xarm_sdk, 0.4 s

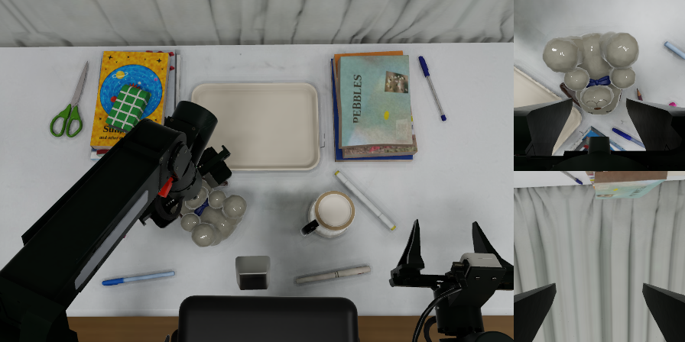R 246 -256 193, 99 -1 -14, 1 100 4, 84. L 306 130 98, -3 -2 -100, -65 76 1, 66. Camera 156 9 843, 26 2 -97, 2 -100 -1
right.set_servo_cartesian([246.5, -256.0, 193.1, 166.1, 81.6, 165.7])
right.set_gripper_position(850)
left.set_servo_cartesian([305.7, 130.2, 98.4, 179.7, -1.8, -139.6])
left.set_gripper_position(673)

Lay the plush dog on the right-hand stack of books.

left.set_servo_cartesian([307.7, 129.9, 69.7, 179.9, -1.4, -139.4])
